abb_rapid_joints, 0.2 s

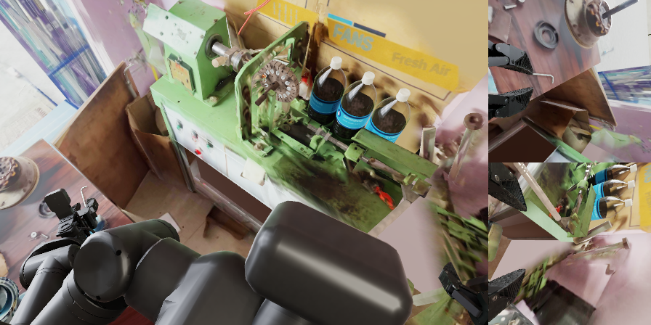R joints 19 -7 -28 -154 16 71 58, 378 -333 306, 79 23 -57, 27 -96 0, 95. L joints 55 17 38 -100 61 8 17, 84 687 76, 43 64 -64, 84 -54 1, 25. Camera -17 32 1067, 43 24 -87, 49 -87 0
T_ROB_R: MoveAbsJ [18.8,-7.4,-28.1,-153.5,15.9,70.9,57.8], vmax, fine, tool0;
T_ROB_R: g_MoveTo 94.6;
T_ROB_L: MoveAbsJ [55.1,16.7,38.4,-100.4,61.0,7.8,16.9], vmax, fine, tool0;
T_ROB_L: g_MoveTo 25.3;

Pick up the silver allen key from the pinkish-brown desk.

T_ROB_L: MoveAbsJ [55.6,16.6,37.5,-99.7,61.2,6.3,17.7], vmax, fine, tool0;
T_ROB_L: g_MoveTo 24.0;
